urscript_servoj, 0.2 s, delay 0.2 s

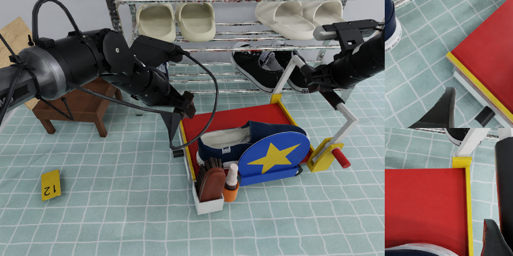R joints 5 98 -82 5 44 -8, 450 -240 205, 56 10 -82, 19 -98 1, 26. L joints -25 99 -82 -15 44 20, 410 87 191, 43 -38 -82, -60 -80 6, 86. Camera 6 48 538, 69 0 -72, -1 -100 -1
servoj([0.0794, 1.7127, -1.4348, 0.0936, 0.7706, -0.1377]) # right
rq_move(189) # right
servoj([-0.4305, 1.7233, -1.4370, -0.2603, 0.7679, 0.3543]) # left
rq_move(35) # left

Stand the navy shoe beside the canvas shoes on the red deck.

servoj([0.0761, 1.7147, -1.4347, 0.0901, 0.7706, -0.1378]) # right
servoj([-0.4968, 1.7730, -1.4269, 0.2051, 0.5572, -0.3088]) # left
rq_move(34) # left
